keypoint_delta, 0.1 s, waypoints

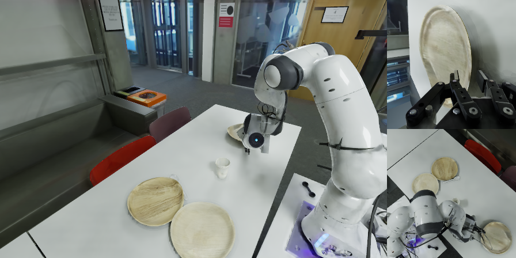R 344 685 977, 16 59 79, -11 81 -58, 37. Camera 717, 0 52 86, 100 -1 0

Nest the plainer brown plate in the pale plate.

R499506502499501498500494504
